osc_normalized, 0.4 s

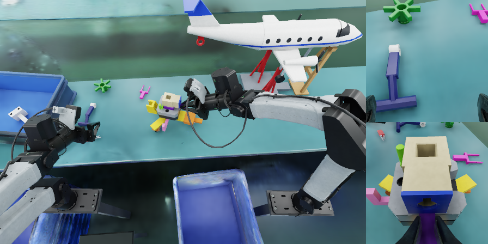R 312 -2 134, 20 85 -50, 97 -23 0, 14. L 271 378 80, 82 -18 -54, -21 -98 0, 93. Camera -85 -3 714, 49 1 -87, 1 -100 -1

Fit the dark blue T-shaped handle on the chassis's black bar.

[0.000, 0.000, 0.000, 0.000, 0.000, 0.000, 1.00, -0.005, 0.107, -0.052, 0.001, 0.015, 0.069, -0.91]
